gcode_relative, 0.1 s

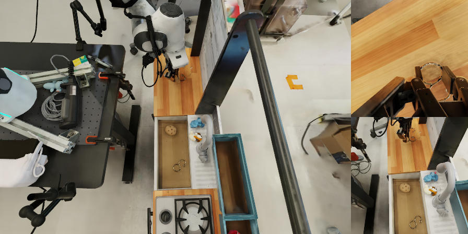R 550 243 149, 3 -3 -100, 33 94 -2, 35. Camera 592 -215 849, -3 33 -94, 100 8 0

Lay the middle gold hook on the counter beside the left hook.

G91 G1 X0.6 Y-0.8 Z-5.7 A-0.2 B0.2 C0.1 S0.1
